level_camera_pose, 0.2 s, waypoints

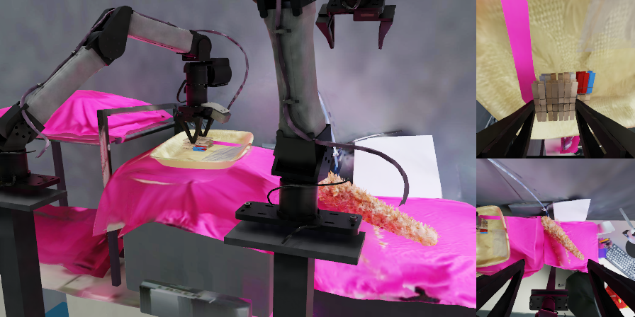R 237 -16 939, 18 87 47, 93 1 -37, 90. L -111 231 1227, 0 100 0, -38 0 -93, 55. Camera 591, 0 23 97, 100 0 0
R559496485518587547593501463090 L472558557500600500462500407055

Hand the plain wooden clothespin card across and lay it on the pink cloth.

L472559557500600499464499407049
